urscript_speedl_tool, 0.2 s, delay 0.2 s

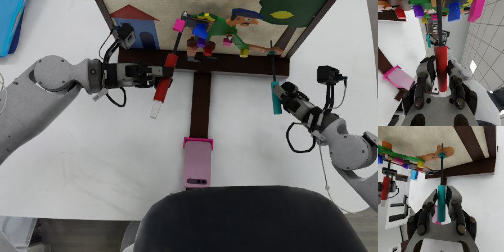R 233 870 246, -54 43 72, 70 71 10, 20. L -48 763 252, 99 8 7, 8 -100 -3, 26. Camera 1072, 0 99 17, 100 0 0

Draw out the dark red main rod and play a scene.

speedl(in_tool([-0.081, -0.043, 0.101, 0.03, -0.12, -0.02]), a=5) # right
rq_move(255) # right
speedl(in_tool([0.000, 0.000, 0.000, 0.00, 0.00, 0.00]), a=5) # left
rq_move(255) # left
